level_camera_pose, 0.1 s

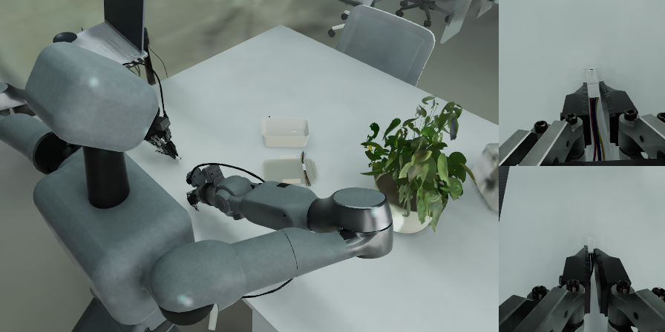R -187 959 805, -48 68 56, 76 1 64, 8. L -256 959 977, 51 82 -25, -44 0 -90, 10. Camera 999, 0 72 70, 100 0 0
R453740451452568556576501564008 L436740494551582475456500410010

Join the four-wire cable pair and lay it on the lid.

R458735454453567557577500564000 L444735491549582471448501415000
